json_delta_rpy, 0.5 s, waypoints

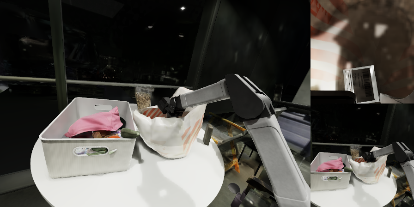R 479 -20 36, 31 -37 -88, -76 -65 0, 73. Camera 88 404 415, 76 -58 -30, -55 -81 18

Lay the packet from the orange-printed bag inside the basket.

{"arm": {"position": {"x": -1.2, "y": -1.6, "z": -13.3}, "rotation": {"roll": 0.0, "pitch": 0.0, "yaw": -2.2}, "grip": 1.00}}
